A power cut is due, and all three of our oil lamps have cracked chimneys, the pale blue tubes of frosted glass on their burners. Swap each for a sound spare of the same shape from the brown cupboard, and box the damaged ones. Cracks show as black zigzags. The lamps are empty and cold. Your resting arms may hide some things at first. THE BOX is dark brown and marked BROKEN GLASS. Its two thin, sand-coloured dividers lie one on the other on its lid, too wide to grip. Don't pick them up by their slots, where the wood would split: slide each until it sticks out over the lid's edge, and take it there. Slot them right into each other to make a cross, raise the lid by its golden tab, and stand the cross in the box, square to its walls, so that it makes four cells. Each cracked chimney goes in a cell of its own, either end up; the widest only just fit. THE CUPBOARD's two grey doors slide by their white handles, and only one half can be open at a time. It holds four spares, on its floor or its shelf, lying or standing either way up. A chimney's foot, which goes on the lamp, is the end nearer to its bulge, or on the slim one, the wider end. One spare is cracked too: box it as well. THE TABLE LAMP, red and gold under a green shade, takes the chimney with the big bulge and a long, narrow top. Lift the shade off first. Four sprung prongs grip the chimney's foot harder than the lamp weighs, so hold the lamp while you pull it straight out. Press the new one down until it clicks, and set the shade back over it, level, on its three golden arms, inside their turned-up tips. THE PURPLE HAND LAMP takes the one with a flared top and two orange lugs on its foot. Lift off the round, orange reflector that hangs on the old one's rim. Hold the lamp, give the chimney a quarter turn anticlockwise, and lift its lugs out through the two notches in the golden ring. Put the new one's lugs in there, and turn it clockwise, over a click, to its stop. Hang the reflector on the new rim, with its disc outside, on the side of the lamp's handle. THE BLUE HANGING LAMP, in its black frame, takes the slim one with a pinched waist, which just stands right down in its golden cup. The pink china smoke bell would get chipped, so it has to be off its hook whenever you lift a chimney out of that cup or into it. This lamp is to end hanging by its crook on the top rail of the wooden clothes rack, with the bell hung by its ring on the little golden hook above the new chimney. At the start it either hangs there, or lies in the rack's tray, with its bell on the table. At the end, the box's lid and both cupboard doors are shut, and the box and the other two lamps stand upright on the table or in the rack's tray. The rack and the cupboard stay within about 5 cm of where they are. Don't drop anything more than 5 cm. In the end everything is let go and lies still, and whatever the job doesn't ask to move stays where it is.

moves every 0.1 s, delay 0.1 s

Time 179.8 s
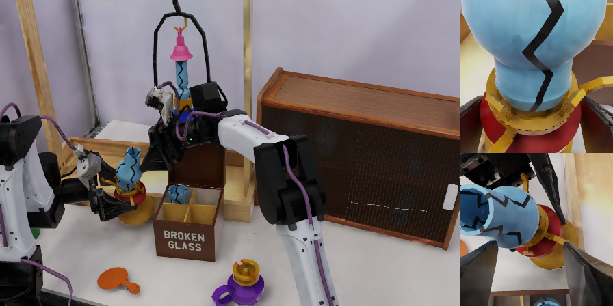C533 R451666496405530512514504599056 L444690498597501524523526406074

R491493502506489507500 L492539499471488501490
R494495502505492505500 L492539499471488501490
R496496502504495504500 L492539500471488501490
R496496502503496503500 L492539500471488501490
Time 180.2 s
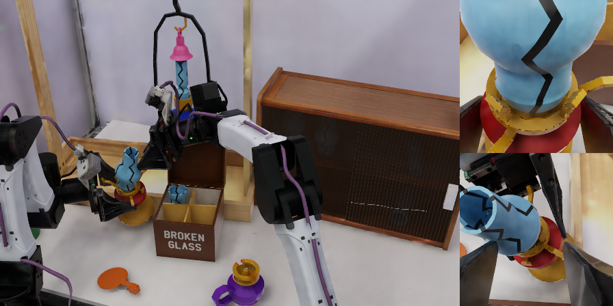C533 R450666496404526507508502600056 L444690498597500524523526406074

R496497503503497502500 L492539500471488501490
R497498503502497502500 L492539500471488501490
R497499503502498501500 L492539500471488501490
R498500502 L492539500471488501490
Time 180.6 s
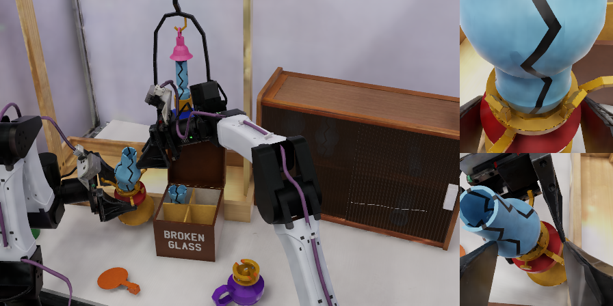C533 R449665496403525505506500600056 L444690498597500524523526406074

L492539500471488501490
L492539500471488501490
L492539500471488501490
L492539500470488501490
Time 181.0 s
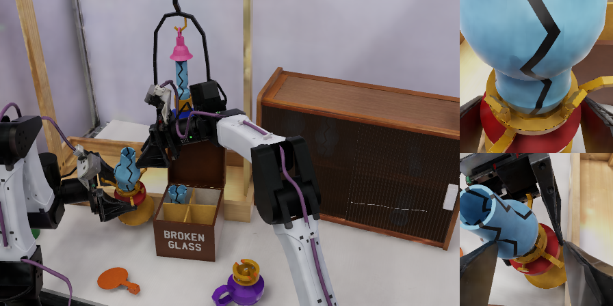C533 R449665497403524505505499600056 L444690498597500524523526406074

L492539500470488501490
L491535499470488501490
L491531499471487501490
L490527498470487501490
L490525498469487501490
L490521497471488501490
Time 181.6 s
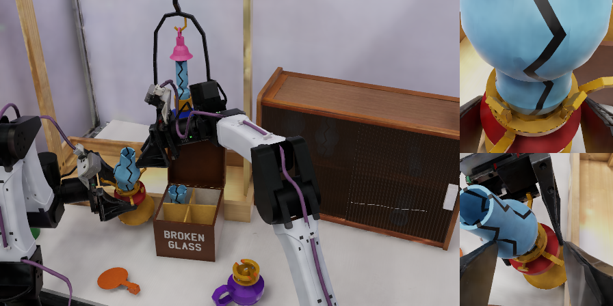C533 R449665497403524505505499600056 L443689499596502527526521406074

L491517495474490501490
L492513493476492501490
L493509491478493500490
L493508490481495500490
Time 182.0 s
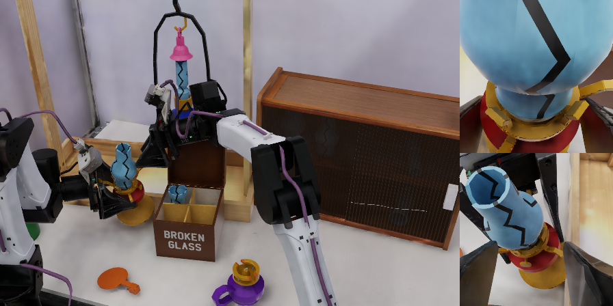C533 R449665497403524505505499600056 L442691499595508532531510405074

L494502489488496499490
L495491491
L496486492506500498490
L497487496508501498490
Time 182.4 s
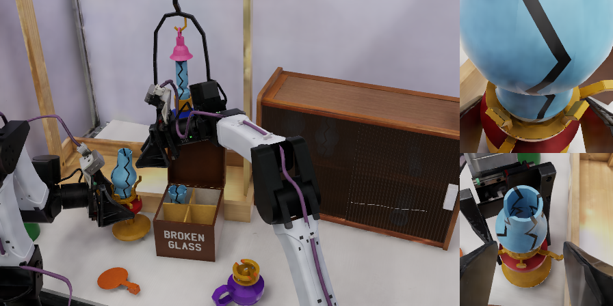C533 R449665497403524505505499600056 L441697495593515534536492407074

L498489499509502498490
L499489501510502498490
L499491502511502498490
L499490503511502498490
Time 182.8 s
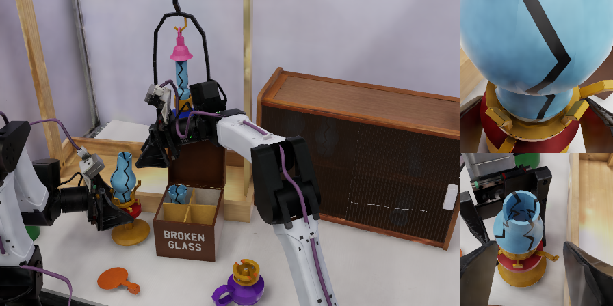C533 R449665497403524506505499600056 L441699495593515534536491407074

L499489502511502498490
L499489502510502498490
L498489501510501499490
L498488501509501499490
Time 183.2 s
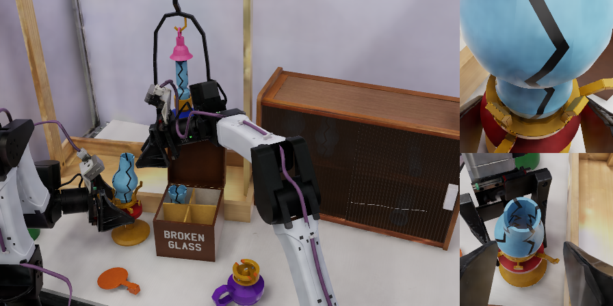C533 R449665497403524506506499600056 L441699495593514533534492406074

L498488501509501499490
L498488501509501499490
L498488501509500499490
L498489501508501499490
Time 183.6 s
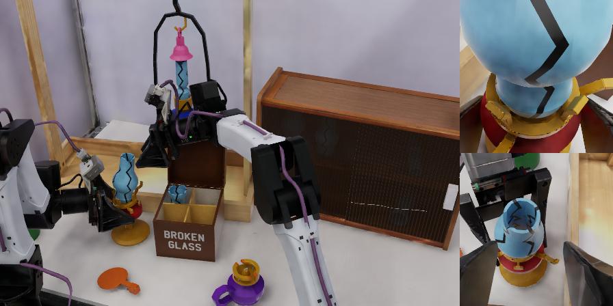C533 R449665497403525506506499600056 L441699495593513534535493406074

L499489502507501499490
L500489503506501499490
L501490501506502499490
L502492500504502499490
